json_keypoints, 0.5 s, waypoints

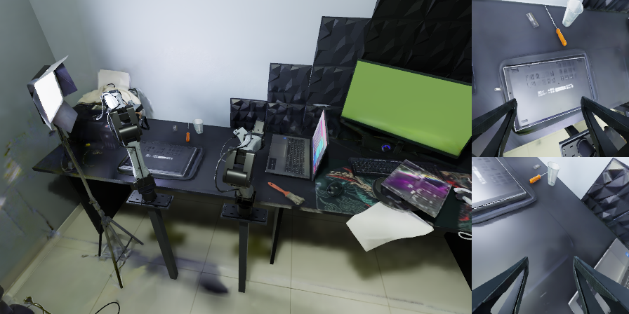R 280 -168 161, 58 49 -65, 76 -61 22, 67. L 292 378 211, 46 -28 -84, -17 -96 22, 98. Camera -744 -327 959, 76 14 -64, 18 -98 0
{"right": {"points": [209.9, -226.1, 239.0, 246.7, -141.3, 151.0, 312.4, -194.2, 170.1]}, "left": {"points": [236.7, 411.2, 311.9, 281.9, 321.1, 224.1, 302.4, 434.5, 197.7]}}

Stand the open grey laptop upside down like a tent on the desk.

{"right": {"points": [175.0, -323.0, 229.1, 237.1, -235.5, 160.4, 291.0, -298.9, 182.1]}, "left": {"points": [226.3, 323.3, 377.2, 276.0, 254.9, 273.5, 279.9, 372.8, 265.0]}}
